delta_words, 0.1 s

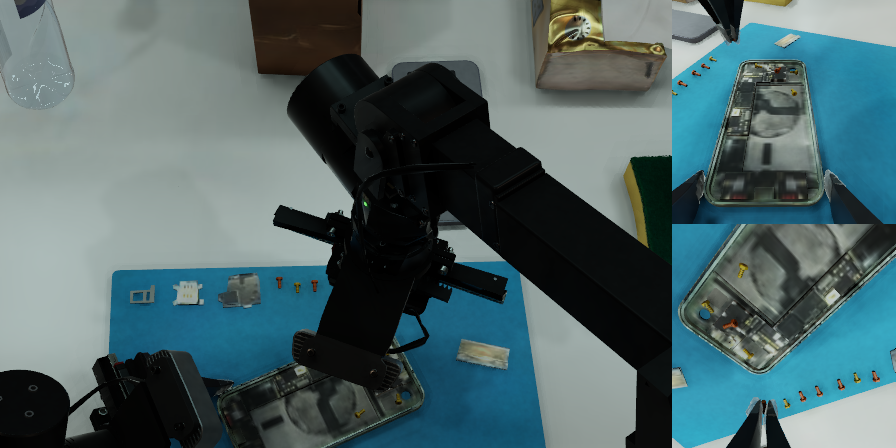R 53 812 368, -1 100 1, -93 -1 36, 4. L -55 848 271, 83 41 38, 42 0 -91, 73. Camera 860, 2 88 47, 100 -2 0

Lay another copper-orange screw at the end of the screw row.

R right 7 down 7 away 11 ccw 12 tipright 1 close 4 L right 0 close 12
